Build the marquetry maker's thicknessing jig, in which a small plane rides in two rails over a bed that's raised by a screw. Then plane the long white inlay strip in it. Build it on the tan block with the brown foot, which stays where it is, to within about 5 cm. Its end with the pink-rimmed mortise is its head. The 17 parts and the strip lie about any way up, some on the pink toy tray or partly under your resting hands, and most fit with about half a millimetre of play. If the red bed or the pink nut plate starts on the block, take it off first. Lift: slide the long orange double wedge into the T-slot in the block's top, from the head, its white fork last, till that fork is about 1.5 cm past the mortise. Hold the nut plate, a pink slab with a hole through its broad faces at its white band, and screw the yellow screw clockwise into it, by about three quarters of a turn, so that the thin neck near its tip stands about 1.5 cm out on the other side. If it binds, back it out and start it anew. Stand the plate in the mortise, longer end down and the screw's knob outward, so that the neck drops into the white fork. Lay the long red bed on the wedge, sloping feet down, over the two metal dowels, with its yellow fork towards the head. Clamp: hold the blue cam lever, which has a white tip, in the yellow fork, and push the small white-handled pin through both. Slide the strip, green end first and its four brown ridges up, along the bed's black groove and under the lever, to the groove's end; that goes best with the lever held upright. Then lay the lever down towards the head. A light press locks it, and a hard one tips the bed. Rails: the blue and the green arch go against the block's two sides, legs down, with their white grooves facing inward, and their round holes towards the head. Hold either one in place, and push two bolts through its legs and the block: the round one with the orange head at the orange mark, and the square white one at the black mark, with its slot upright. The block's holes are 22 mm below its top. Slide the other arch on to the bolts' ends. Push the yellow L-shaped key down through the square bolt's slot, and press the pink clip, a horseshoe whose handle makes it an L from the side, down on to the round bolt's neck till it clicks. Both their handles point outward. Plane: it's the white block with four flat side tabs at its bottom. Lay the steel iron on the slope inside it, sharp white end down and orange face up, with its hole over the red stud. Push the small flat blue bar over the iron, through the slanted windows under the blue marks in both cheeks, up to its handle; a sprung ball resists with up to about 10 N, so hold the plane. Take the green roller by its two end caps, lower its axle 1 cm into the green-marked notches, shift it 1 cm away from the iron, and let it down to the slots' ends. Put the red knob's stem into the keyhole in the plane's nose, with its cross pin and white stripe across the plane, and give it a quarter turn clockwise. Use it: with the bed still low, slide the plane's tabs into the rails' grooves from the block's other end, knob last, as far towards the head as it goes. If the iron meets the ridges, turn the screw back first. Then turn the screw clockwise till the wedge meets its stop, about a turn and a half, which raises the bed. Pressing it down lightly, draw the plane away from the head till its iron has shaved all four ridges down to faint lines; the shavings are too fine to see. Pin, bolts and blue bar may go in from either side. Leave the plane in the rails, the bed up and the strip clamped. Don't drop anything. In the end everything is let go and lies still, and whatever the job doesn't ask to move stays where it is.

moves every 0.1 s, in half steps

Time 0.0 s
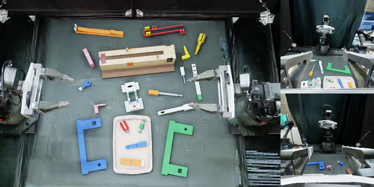C575 R532665297400497499501499400061 L451664296600496498502511599062

R487504520500508488500 L516504519506492509470
R478508540499514478500 L532506539510486518470
R471506562497522470500 L545506556516480524483
R471502574497526467500 L547504564516480527500
R476504577494526468500 L547504562516482527500
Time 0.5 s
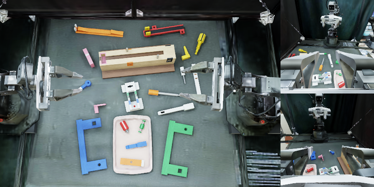C575 R527670307402518511488500401061 L458668305599513508492502600033

R483506577492526467500 L545508561514486527500
R489508578489526468500 L541508563515486526500
R495506577489526468500 L537508565513486525500
R501506578490526470500 L530506561512488519500
R507506577490526470500 L527502552509492515500
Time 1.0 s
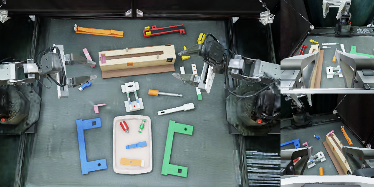C575 R526675324415546527470500405061 L466674317593532519484490598033

R514508577487526471500 L520500543506494513500
R518508577486528470500 L516496538505494510500
R523508573485526472500 L514496534502494508500
R525506570486526473500 L513496532505496508500
R527502559488522478500 L512496533505496508500
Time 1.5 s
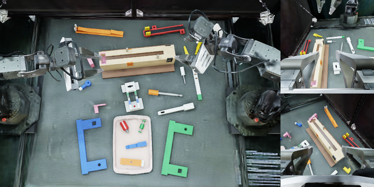C575 R531681340436568535452500412061 L470678324588542522483485597033

R523498550490520482500 L511496535505496508500
R525498544489518484500 L511496535503496507500
R524498541490518486500 L511496535503496507500
R526496542490518486500 L512496533503496507500
R527496540488518488500 L511496535503496507500
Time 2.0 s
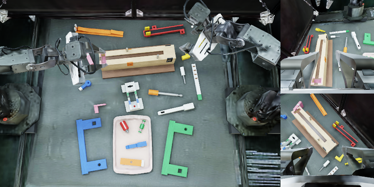C575 R536685348452580535441501419061 L472682330583550524483482597033

R530496539488518488500 L510496534503498507500
R531496538488518488500 L510496534504498505500
R532496536490516486500 L510496534503498507500
R533496534488516488500 L508498533503498507500
R533494534488518488500 L507496535501498506500
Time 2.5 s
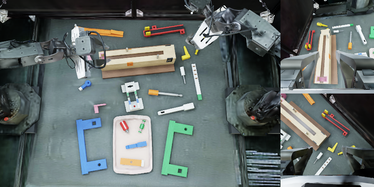C575 R544688356467589531432501427061 L474686335579557525485479597033

R536494534488518488500 L507498535501498506500
R535494531488518488500 L507496535502498504500
R538494530488518488500 L507496535502498504500
R537494528487518490500 L507496535501498506500
R537492528489518491500 L507496535501498506500
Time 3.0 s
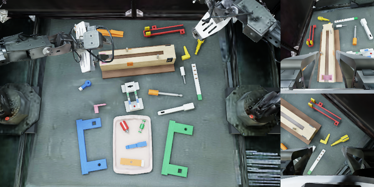C575 R552691361482596523424501435061 L475691341574563525486478597033

R538494526489518491500 L507498535502498504500
R537492523489516491500 L507498535502500504500
R540492520489516491500 L504498535502500504500
R539490521489516491500 L504496535501498503500
R540490520489516491500 L505496534501498503500
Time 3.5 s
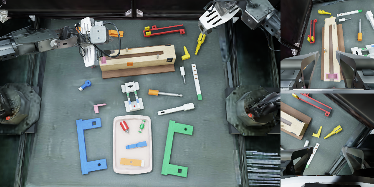C575 R560693365493599513418502443061 L476696347569568524488478597033

R538490519488518493500 L504498535501500506500
R525488513493512496500 L502498534501500506500
R512484507500508500500 L502498534501500503500
R502482504 L504496535501500503500
R501482503 L504498535501500503500
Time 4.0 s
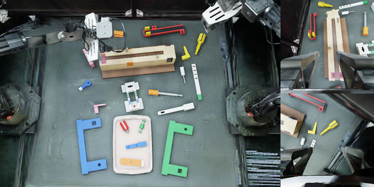C575 R564694367498600508415502448061 L476701353564574522491479597033

R501482503 L502498534501500503500
R501482503 L501498533501500503500
R501482503 L501498536499500502500
R501482503 L501498536499502502500
R501482503 L500500535499500502500
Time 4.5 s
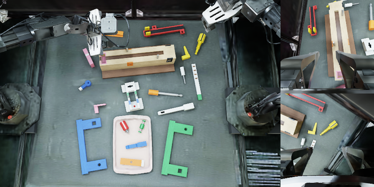C575 R564693367498600508414502448061 L476707358560578519494481598033

R501486503 L500498535500500500500
R501490503 L501498533500502500500
R502492501 L500498535499502502500
R502494501 L499500537
R502494501 L499500537500500500500
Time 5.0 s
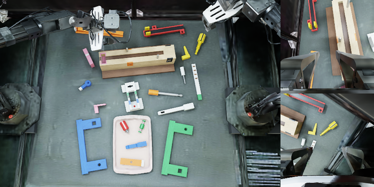C575 R564693367497600509414502449061 L475712364556581515497483599033

R502494501 L497500536499502502500
R502494501 L497500536
R502494501 L497500536500502500500
R500494500 L497500536497500501500
L497502536497502501500
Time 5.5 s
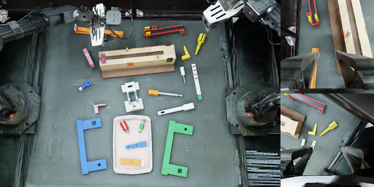C575 R564692367497599509414502449061 L474719369552585511500487599033

L497502536498502499500
L496502537498502499500
L497500536498502499500
L495500535498502499500
L495502535499502497500
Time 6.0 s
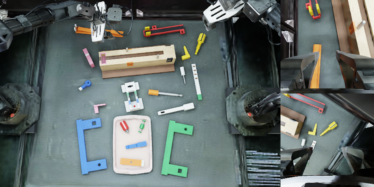C575 R564692367497599510414502449061 L472726375549587505503492600033

L494500536499502497500
L494502536498504496500
L493502534498504496500
L493500534498502496500
L494496532499502497500
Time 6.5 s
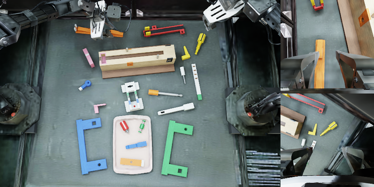C575 R564692367497599510414502449061 L470733380548588500507497600033

L496494530
L498490527500502496500
L501480522
L500480519
L500480519501500494500
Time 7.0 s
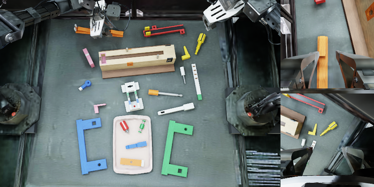C575 R564692367497599510414502449061 L469737382547588497508499600033

L498482522501500494500
L498482522501500494500
L500480523503500495500
L501476517503500495500
L504470517504500493500
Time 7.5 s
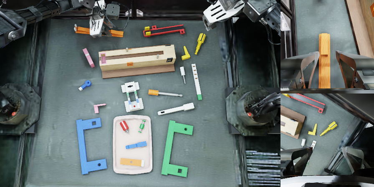C575 R564692367497599510414502449061 L468739384547588495509501600033

L503468514506500494500
L503468514506500494500
L503468514506500494500
L504468512506500494500
L504468512506500494500
L504468512504498493500
L504468512504498493500
L503468514506500494500
L502468513505500496500
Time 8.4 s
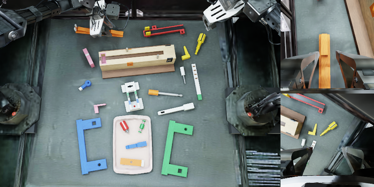C575 R564692367497599510414502449061 L468739384547588495509501600033

L502468513505500496500
L503468514506498494500
L503468514506498494500
L504468512504498493500
L504468512504498493500
L503468511503498495500
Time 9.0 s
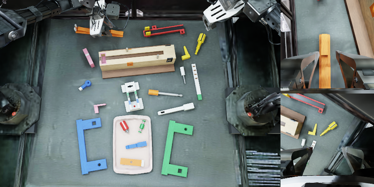C575 R564692367497599510414502449061 L468739384547588495509501600033

L503470511505498496500
L502470513506498494500
L504468512506498494500
L503468511503498495500
L504468509503500495500
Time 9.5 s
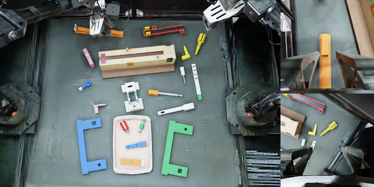C575 R564692367497599510414502449061 L468739384547588495509501600033

L503468511506500494500
L503470511506498494500
L504468512506498494500
L503468511503500495500
L504468509503500495500
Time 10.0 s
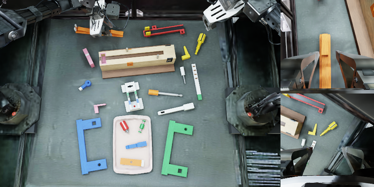C575 R564692367497599510414502449061 L468739384547588495509501600033

L503470511503498495500
L503470514506498494500
L503470514506498494500
L503470511505498496500
L503470511503498495500
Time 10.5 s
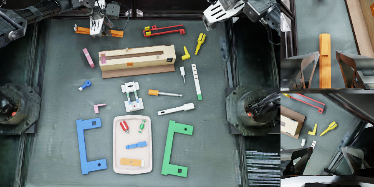C575 R564692367497599510414502449061 L468739384547588495509501600033

L504470509503500495500
L503470511504500493500
L504468512504498493500
L504468512506498494500
L503468511505498496500
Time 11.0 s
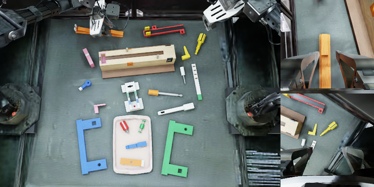C575 R564692367497599510414502449061 L468739384547588495510501600033

L503468511505498496500
L503468511504498493500
L505468510504498493500
L504468509504500493500
L503468511505500496500
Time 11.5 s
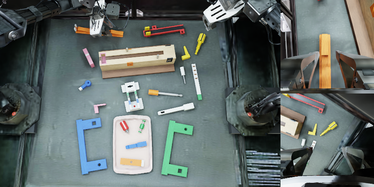C575 R564692367497599510414502449061 L468739384547588495509501600033

L503468511505500496500
L502468513505498496500
L503468514506498494500
L504468512504498493500
L504468512504498493500
L505468510504498493500
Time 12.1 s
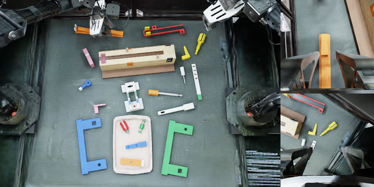C575 R564692367497599510414502449061 L468739384547588494509501600033

L503468511506498494500
L503468511505498496500
L503468511505498496500
L503468511503500495500
L503468511504500493500
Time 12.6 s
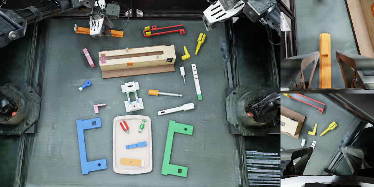C575 R564692367497599510414502449061 L468739384547588495509501600033

L505468510504500493500
L504468512506498494500
L503470511506498494500
L503470511505498496500
L504468509505500496500
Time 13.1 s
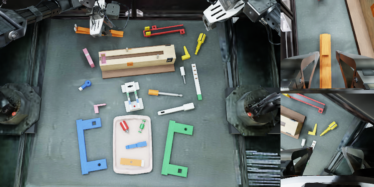C575 R564692367497599510414502449061 L468739384547588495509501600033

L502470508503500495500
L504468509504500493500
L504468509504498493500
L503470511505498496500
L503470511505498496500
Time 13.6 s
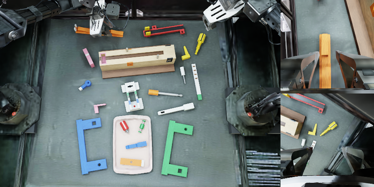C575 R564692367497599510414502449061 L468739384547588495510501600033

L504470509505498496500
L504468509504500493500
L504468509504500493500
L504470509505498496500
L503476518507496493500
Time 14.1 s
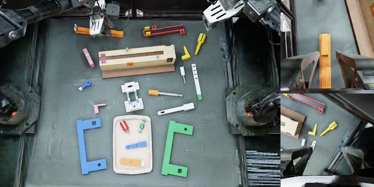C575 R564692367497599510414502449061 L468739384547588495509501600033

L504480524510496492500
L504482524510496492500
L504484517506498494500
L503488511503498495500
L505490508503500495500
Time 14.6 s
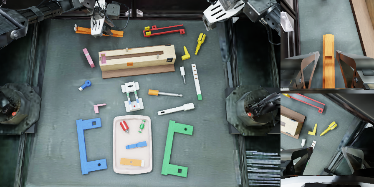C575 R564692367497599510414502449061 L469741386549587497508498600033

L505488510504498493500
L506488509505498496500
L503482507505498496500
L502478504
L502476504
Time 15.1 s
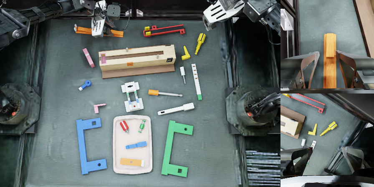C575 R564692367497599510414502449061 L469743387549587499507497600033

L504474505
L504474505
L502474504
L502474504
L504476505
L504476505
L504474505
L504474505
L504474505
L504476505
L502482504
L501488503
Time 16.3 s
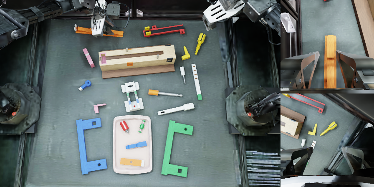C575 R564692367497599510414502449061 L470741387550586499507497600033

L499492502
L501492503
L500494500
L500496500
L501494503
L500496500
L501494503
L500496500
L500496500
L500496500
L502496501
L502496501
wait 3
L499504497497502501500
L497522493496502502500
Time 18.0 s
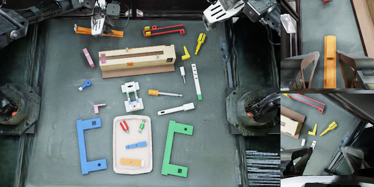C575 R564692367497599510414502449061 L470740387550586499508497600033

L495528492495502504500
L497528493
L496526495
L497520498
L495518497
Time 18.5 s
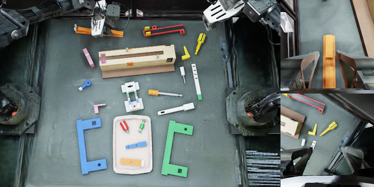C575 R564692367497599510414502449061 L469742386550587498508497600033

L497518498
L497516498
L497518498
L497516498
L497518498
L497518498
L497518498
L497518498
L497518498
L497518498
L498512499
L498506499
L500504500
hold
L500504500
L500504500
L500504500
L500504500
L500504500
L500504500
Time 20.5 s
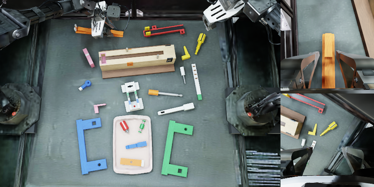C575 R564692367497599510414502449061 L469743386549587497508498600033

L500504500
hold
hold
hold
hold
L501500503500500500467
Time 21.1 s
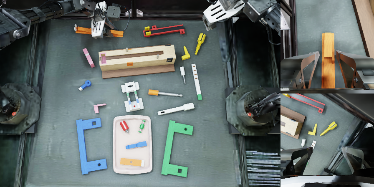C575 R564692367497599510414502449061 L469744386549587497508499600026

L501500503500500500467
L500498500500500500481
L500498500503500499485
L500498500501500498485
L500498500500500500485
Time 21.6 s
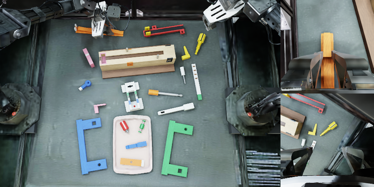C575 R564692367497599510414502449061 L469744386549587497508498600016

L499476497
L499452497
L496434488503500499490
L495418481505498496490
L488426467503496495490
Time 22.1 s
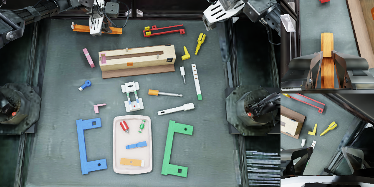C575 R564692367497599510414502449061 L468736384549587498506499600016

L479436459502496497490
L474444458502496497490
L472446462503494495490
L469452462502494497490
L466456463500492496490
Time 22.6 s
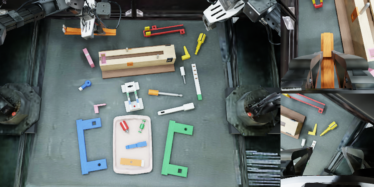C575 R564692367497599510414502449061 L462725376550586500502498600016

L472466469502494497490
L478472475502494497490
L480480478
L481482481
L482484484499496497490
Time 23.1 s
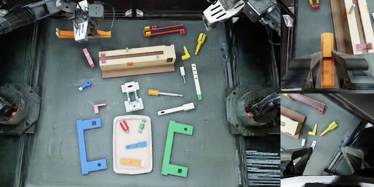C575 R564692367497599510414502449061 L458720371552586502499498600016

L483486482
L481486481499494497490
L481488481499494497490
L480490483
L480490483500494500490
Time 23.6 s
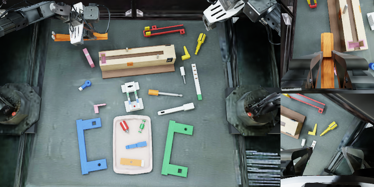C575 R564692367497599510414502449061 L455718367552585503497498600016

L480492483500494500490
L480492483
L479496480500496500490
L480498478
L482498480498496499490
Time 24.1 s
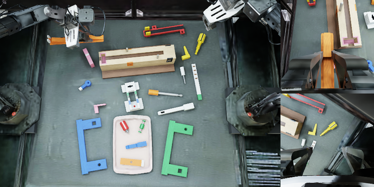C575 R564692367497599510414502449061 L452716364552585505494498600016

L483500478
L483502478499496497490
L482504475498494499490
L484506476
L484508476500496500490
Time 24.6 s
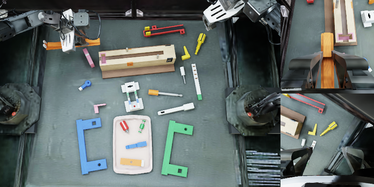C575 R564692367497599510414502449061 L448716360553585506491498600016

L486510473
L488514469499496502490
L488518467
L489522465
L489528465498498503490
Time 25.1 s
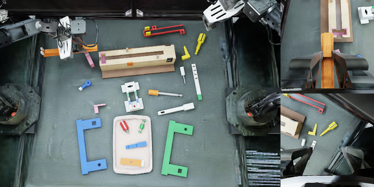C575 R564692367497599510414502449061 L446719354552585508489498599016

L490532466
L492532467
L496524476498498503490
L495522481
L497520482
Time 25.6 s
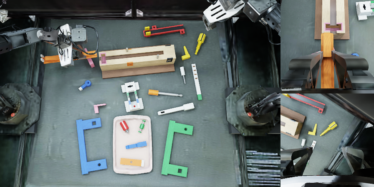C575 R564692367497599510414502449061 L445723349551586508487498599016

L496522483
L497522482498502503490
L496524483
L496526483499500506490
L497522486
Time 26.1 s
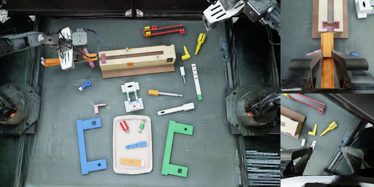C575 R564692367497599510414502449061 L445725347550586508487498599016

L496518488
L494516491
L493514493
L493514493
L493514493
L494514494
L494514494
